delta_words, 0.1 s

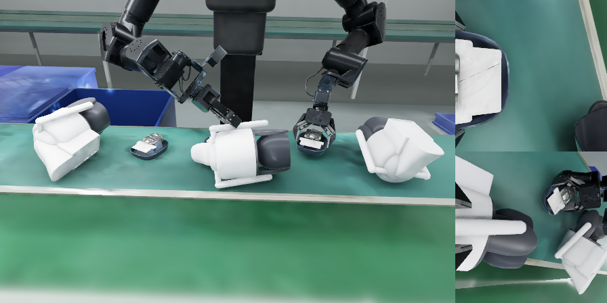R 22 349 725, 76 65 -8, 25 -41 -88, 41. L 291 490 845, -21 86 -47, -93 -2 38, 96. Camera 512, 1 52 85, 100 -2 0

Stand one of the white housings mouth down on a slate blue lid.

R right 2 tipaway 0 close 41 L right 1 down 9 near 6 cw 8 close 17
